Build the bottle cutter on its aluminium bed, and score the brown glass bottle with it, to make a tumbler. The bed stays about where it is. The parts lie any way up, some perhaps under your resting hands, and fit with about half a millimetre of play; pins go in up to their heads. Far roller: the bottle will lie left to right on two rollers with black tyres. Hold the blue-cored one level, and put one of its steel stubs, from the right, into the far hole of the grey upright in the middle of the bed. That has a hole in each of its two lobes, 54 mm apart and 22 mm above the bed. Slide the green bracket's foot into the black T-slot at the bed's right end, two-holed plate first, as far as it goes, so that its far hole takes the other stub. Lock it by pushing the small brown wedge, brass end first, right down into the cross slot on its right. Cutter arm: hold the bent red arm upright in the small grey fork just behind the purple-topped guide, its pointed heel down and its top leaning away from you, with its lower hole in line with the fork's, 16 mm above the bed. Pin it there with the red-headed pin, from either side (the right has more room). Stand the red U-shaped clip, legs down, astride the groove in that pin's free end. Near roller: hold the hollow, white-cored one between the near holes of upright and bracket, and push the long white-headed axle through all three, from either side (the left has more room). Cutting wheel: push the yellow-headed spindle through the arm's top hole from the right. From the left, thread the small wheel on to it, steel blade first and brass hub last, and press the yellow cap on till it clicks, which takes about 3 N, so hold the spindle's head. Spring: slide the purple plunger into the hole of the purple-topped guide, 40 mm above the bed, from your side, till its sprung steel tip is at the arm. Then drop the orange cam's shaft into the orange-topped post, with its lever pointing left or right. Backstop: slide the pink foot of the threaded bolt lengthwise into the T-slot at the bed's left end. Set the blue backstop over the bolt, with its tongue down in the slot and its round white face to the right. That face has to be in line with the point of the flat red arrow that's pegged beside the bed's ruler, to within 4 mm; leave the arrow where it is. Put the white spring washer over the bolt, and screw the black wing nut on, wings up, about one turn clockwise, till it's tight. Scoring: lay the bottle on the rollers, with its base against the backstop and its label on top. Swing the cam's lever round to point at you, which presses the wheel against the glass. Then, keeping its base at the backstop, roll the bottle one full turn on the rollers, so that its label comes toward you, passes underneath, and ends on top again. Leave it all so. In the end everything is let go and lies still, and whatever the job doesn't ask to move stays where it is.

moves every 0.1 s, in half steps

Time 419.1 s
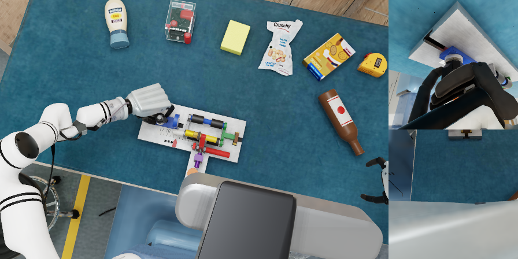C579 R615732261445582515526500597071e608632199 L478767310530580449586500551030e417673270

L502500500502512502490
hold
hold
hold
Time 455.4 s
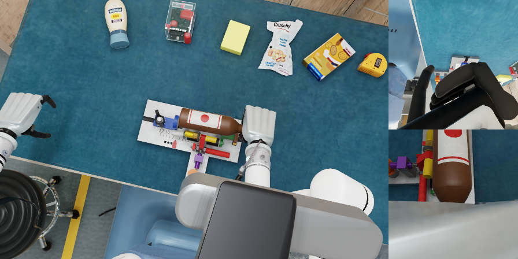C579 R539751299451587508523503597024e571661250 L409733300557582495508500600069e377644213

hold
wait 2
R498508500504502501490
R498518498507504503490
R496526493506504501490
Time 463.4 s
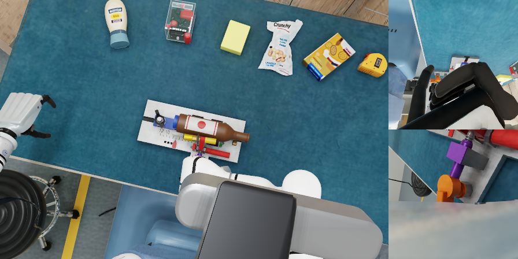C579 R510765260428569506569570521000e555678250 L409733300557582495508500600070e377644213

R483500489
R479500490
R477500491
R477500491
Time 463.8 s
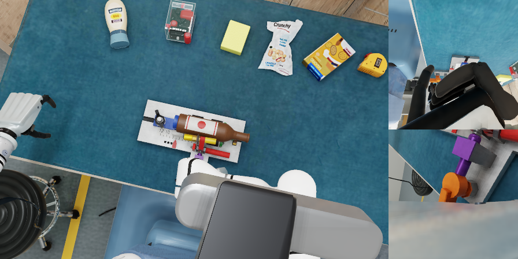C579 R508765259428569505569570521000e553678250 L409733300557582495508500600070e377644213

R484498493
R489498496
R493500497
R496500499
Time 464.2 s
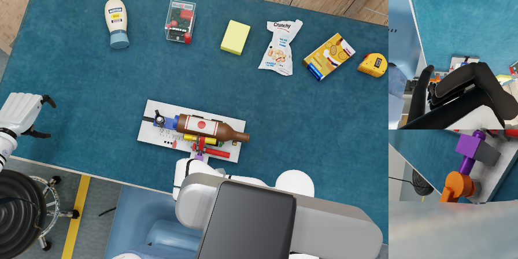C579 R506765258428569505568570520000e552679250 L409733300557582495508500600070e377644213

R496500499
R496500499
R496500499
R496500499
R496500499
R496498499
R496498499
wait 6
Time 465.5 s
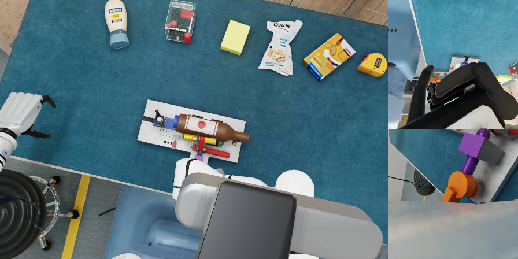C579 R506765258427568505568571520000e553678250 L409733300557582495508500600070e377644213

hold
R508474500
R512448499
R516422519511488496500
R516408537520476489500
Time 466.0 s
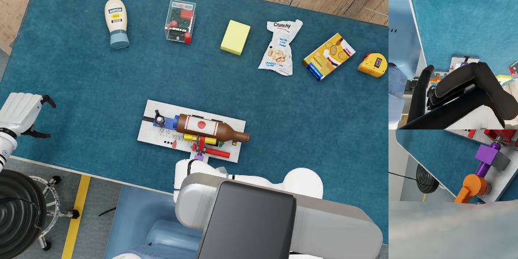C579 R507754259428569503568569527000e554672252 L409733300557582495508500600070e377644213

R521432571532466485500
R525460599539458481500
R529484608545454480500
R527492607545452480500
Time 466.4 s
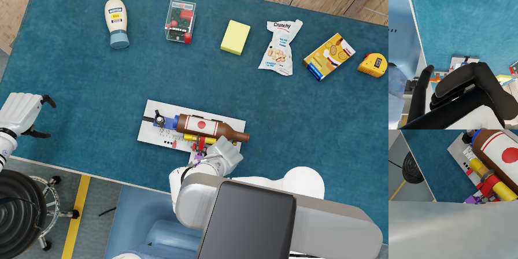C579 R511747277436577503561548563000e553664253 L409733300557582495508500600070e377644213

R528498600542452479500
R528498602544452478500
R530504602542452479500
R533508603540454479500
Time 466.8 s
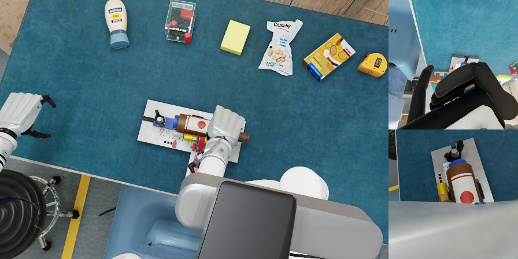C579 R515747298446584507538517591000e555664253 L409733300557582495508500600070e377644213

R530526590533464483500
R526544572525472484500
R517556531512484491500
R509554502503494497500
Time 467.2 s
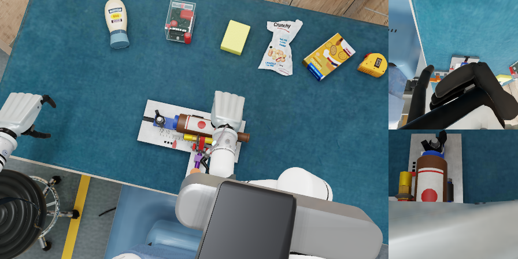C579 R518754309451586511522500597000e557669252 L409733300557582495508500600070e377644213

R505534495
R504512499
R505500505
R505498503
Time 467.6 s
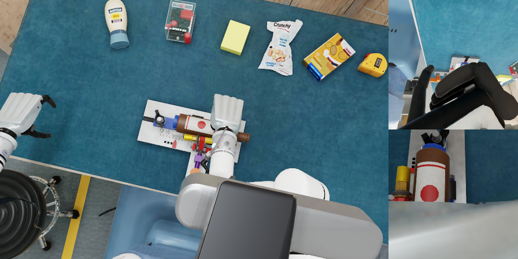C579 R518757309451586511522501598000e557672252 L409733300557582495508500600070e377644213

R505498503
R505500503
R505500503
R505498503
R505498503
R505498503
R505500503
R505500503
R505498503
R504500501
R504500501
R504500501
R504500501
R504500501
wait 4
R500502498
R499506496
R499510494
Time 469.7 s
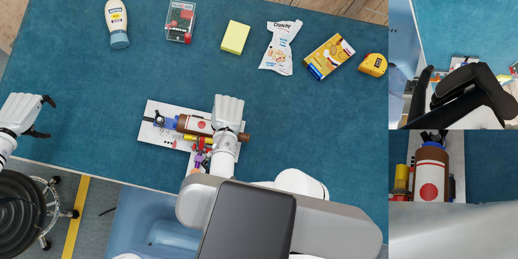C579 R519758309451586511522500597000e557672252 L409733300557582495508500600070e377644213

R499510494
R500500500
R500500500500500500500
hold
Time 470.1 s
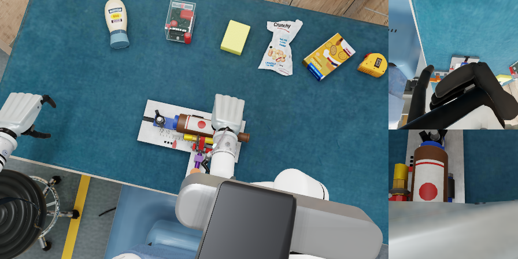C579 R519758309451586512522500597000e557673252 L409733300557582495508500600070e377644213

hold
hold
R493500487
R489500476498500500500
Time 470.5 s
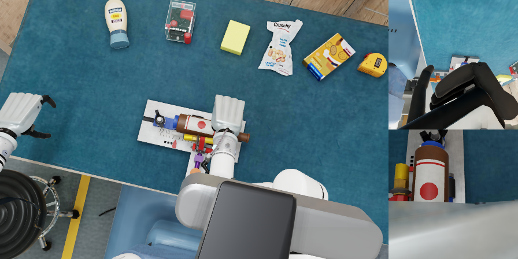C579 R519757308451586513523499597000e557673252 L409733300557582495508500600070e377644213

R486500472
R484502475
R484502475
R484502473
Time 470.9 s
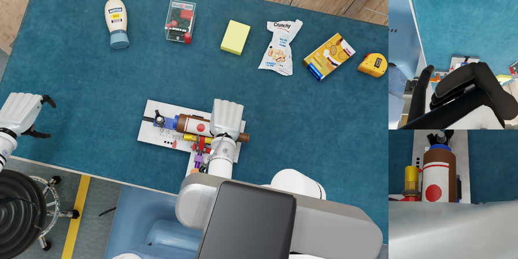C579 R518756305452587513523498597000e556673252 L409733300557582495508500600070e377644213

R484502473
R484500473
R484502473
R484502475
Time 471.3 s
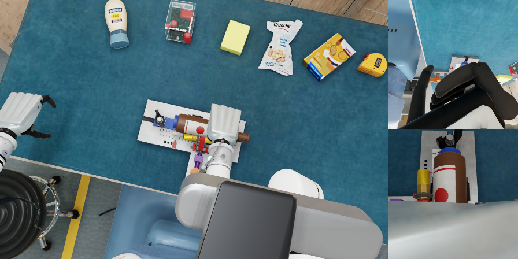C579 R516755301451587512523499597000e555673252 L409733300557582495508500600070e377644213

R485502479
R486502481
R491502486
R494502489
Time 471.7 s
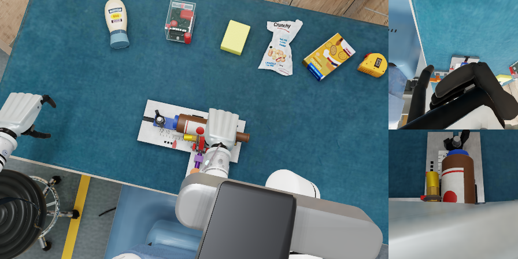C579 R515755298451586512523499597000e553674252 L409733300557582495508500600070e377644213

R496492489
R497482488
R512482516
R523488538
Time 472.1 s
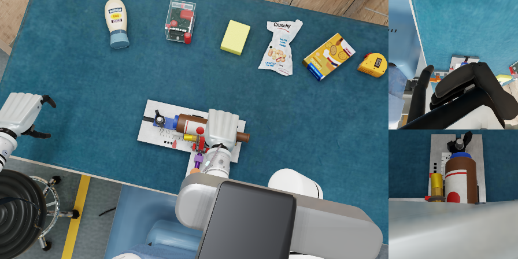C579 R515753298451586511522501598000e555672252 L409733300557582495508500600070e377644213

R522492536
R515500530
R508506527
R507506525
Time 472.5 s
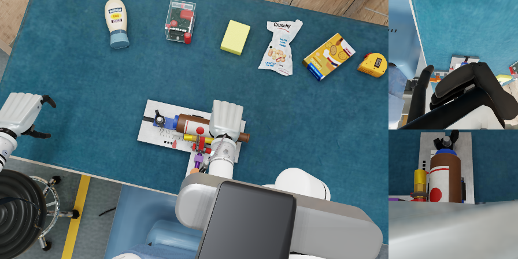C579 R517754304451586511522500597000e557671252 L409733300557582495508500600070e377644213

R507506521
R505508515
R505510513
R503510512
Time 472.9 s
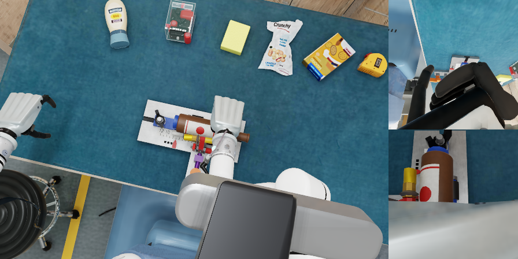C579 R518755307451586511523500597000e557671252 L409733300557582495508500600070e377644213

R503510512
R503510512
R503506505
hold
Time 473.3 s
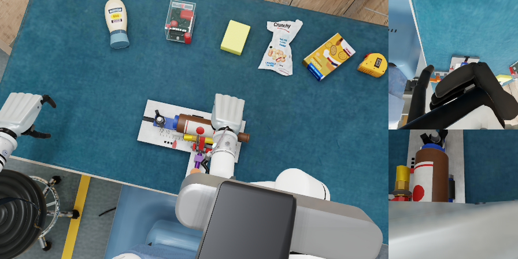C579 R519757309451586511523500597000e557672252 L409733300557582495508500600070e377644213

hold
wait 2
R499510494
R498518490
R498516490
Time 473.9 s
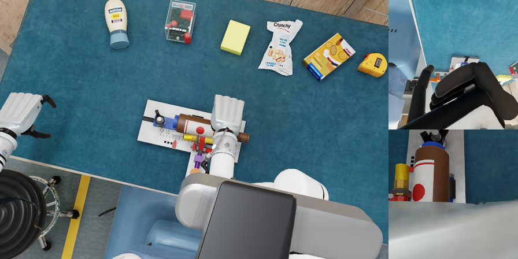C579 R519758309451586512522499597000e557673251 L409733300557582495508500600071e377644213

R498508490
R495506485
R491504479
R489502476
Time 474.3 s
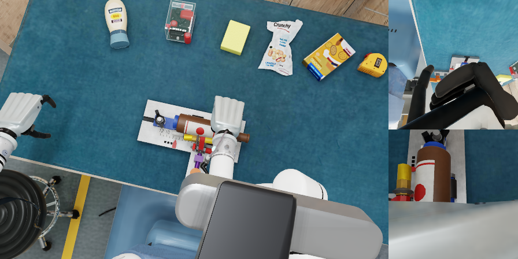C579 R519757307452587513523498597000e557674251 L409733300557582495508500600071e377644213

R486502472
R486502472
R484504473
R484502473
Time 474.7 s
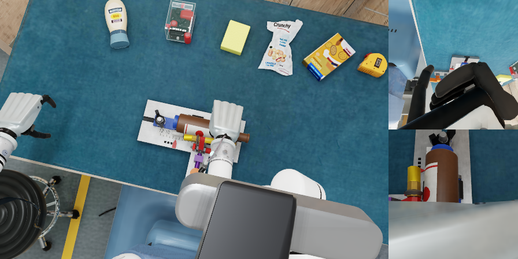C579 R518756304452587513523498597000e556674252 L409733300557582495508500600071e377644213

R483502471
R484502473
R484502475
R485504477
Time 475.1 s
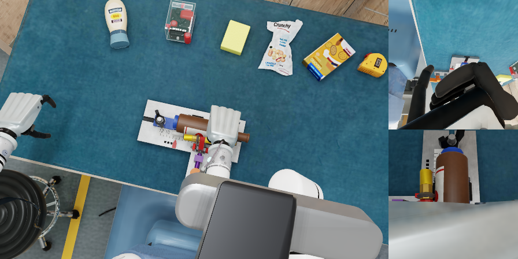C579 R516755300452587512523499597000e555674252 L409733300557582495508500600071e377644213

R485504479
R488504482
R491504486
R493496487
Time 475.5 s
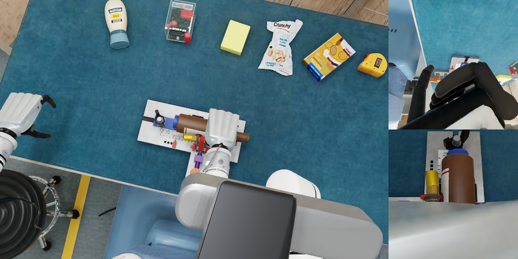C579 R515755298451587512523499597000e554674251 L409733300557582495508500600071e377644213

R495486487
R509484514
R520488537
R522492536
